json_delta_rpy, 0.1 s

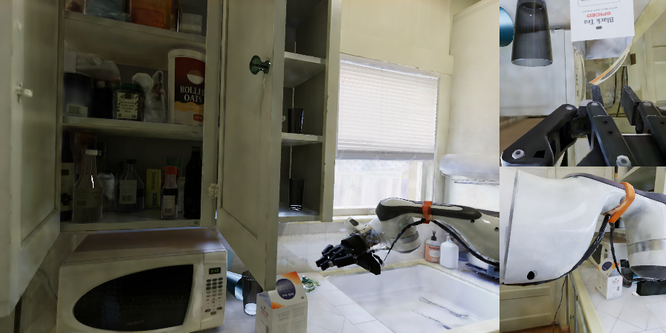R 635 -164 211, 27 87 -41, -95 32 5, 27. Camera 99 504 551, 83 -56 -2, -55 -83 4

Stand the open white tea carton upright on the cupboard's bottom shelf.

{"arm": {"position": {"x": 5.3, "y": 2.6, "z": -5.0}, "rotation": {"roll": 0.2, "pitch": 0.0, "yaw": 0.4}}}
